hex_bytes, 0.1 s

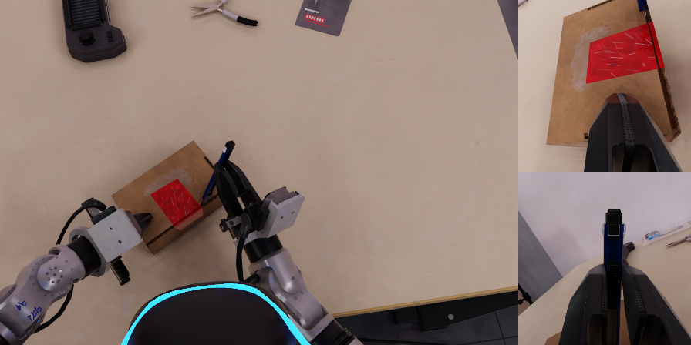R -45 682 304, -44 -25 86, 71 49 51, 13. L -163 750 255, 57 52 64, 53 37 -76, 0. Camera 815, 0 92 40, 100 0 0

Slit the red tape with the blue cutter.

7FC8067EC7E07D2805FFF7FE7F9802800800800FFF
